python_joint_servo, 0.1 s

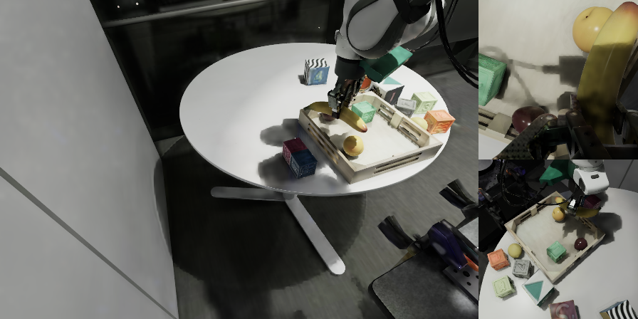R joints 4 23 2 -122 -3 145 -7, 566 51 117, -1 -2 -100, -27 96 -1, 33. Camera 147 533 547, 65 -25 -72, -42 -90 -7
arm.servo_j([0.062, 0.410, 0.034, -2.136, -0.050, 2.529, -0.121])
arm.gripper.move(0.033)

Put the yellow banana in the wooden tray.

arm.servo_j([-0.075, 0.323, 0.031, -2.267, -0.022, 2.585, -0.374])
arm.gripper.move(0.000)
